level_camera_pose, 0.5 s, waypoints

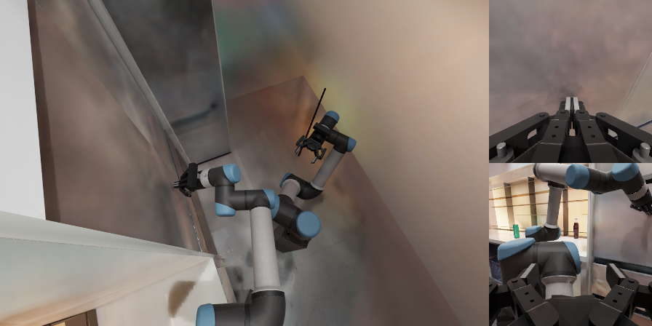R 295 1053 469, -59 0 -81, -81 1 59, 83. L -291 976 302, -87 49 -1, -1 0 100, 1. Camera 1546, 0 92 38, 100 0 0
R574763367441500419419501559083 L427744325413549499499500600001

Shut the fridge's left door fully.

L426744325413549499499500600000
